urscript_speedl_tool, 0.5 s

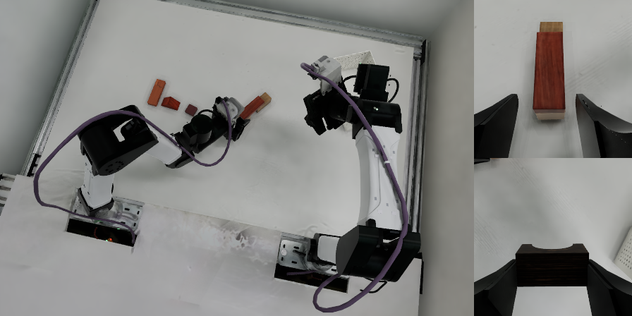R 211 792 336, -38 78 50, 80 1 60, 59. L 16 943 396, 71 23 66, 68 0 -73, 51. Camera 998, 0 96 27, 100 0 0

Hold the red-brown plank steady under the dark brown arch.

speedl(in_tool([0.062, -0.032, 0.051, 0.03, -0.04, -0.03]), a=5) # right
rq_move(128) # right
speedl(in_tool([-0.009, 0.005, -0.001, 0.00, 0.00, 0.00]), a=5) # left
rq_move(102) # left
